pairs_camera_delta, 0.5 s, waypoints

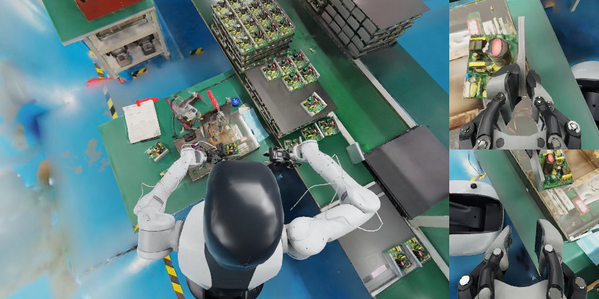R 229 50 1116, -81 17 56, 2 -95 31, 33. L 6 50 1203, 83 1 56, 19 93 -30, 8. Camera 1299, 1 -31 -95

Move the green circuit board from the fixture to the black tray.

R: position x=-51 y=-8 z=+20 rotation rx=+0.2 ry=+2.1 rz=-2.3 grip=-1 | L: position x=-4 y=+0 z=-7 rotation rx=+0.0 ry=+2.8 rz=+8.1 grip=-8
